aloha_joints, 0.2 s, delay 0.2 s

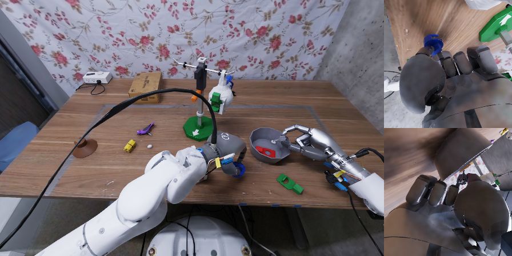R joints -64 -45 -13 -60 8 57 3, 484 -287 85, 30 90 -32, -95 30 -8, 21, tips -38 -146 234, -39 -178 235, -13 -138 139, 5 -143 129, 24 -148 124. L joints 54 30 49 -123 67 13 -29, 389 -116 68, 3 -29 -96, 95 -30 12, 10, tips -51 158 221, -51 176 222, -25 148 130, -6 152 122, 12 163 111. Camera 111 24 538, 69 1 -73, 0 -100 -1
[0.937, 0.528, 0.850, -2.140, 1.176, 0.232, -0.499, 0.11, -0.051, 0.158, 0.221, -0.051, 0.176, 0.222, -0.025, 0.148, 0.130, -0.006, 0.152, 0.122, 0.012, 0.163, 0.111, -1.109, -0.777, -0.233, -1.043, 0.139, 1.003, 0.053, 0.22, -0.038, -0.146, 0.234, -0.039, -0.178, 0.235, -0.013, -0.138, 0.139, 0.005, -0.143, 0.129, 0.024, -0.148, 0.124]

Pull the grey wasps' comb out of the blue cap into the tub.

[0.941, 0.500, 0.921, -2.064, 1.259, 0.249, -0.452, 0.00, -0.051, 0.157, 0.221, -0.051, 0.176, 0.222, -0.025, 0.148, 0.130, -0.006, 0.152, 0.122, 0.012, 0.163, 0.111, -1.091, -0.762, -0.241, -1.016, 0.130, 1.013, 0.050, 0.00, -0.038, -0.145, 0.234, -0.039, -0.177, 0.235, -0.013, -0.138, 0.139, 0.005, -0.143, 0.129, 0.024, -0.148, 0.124]
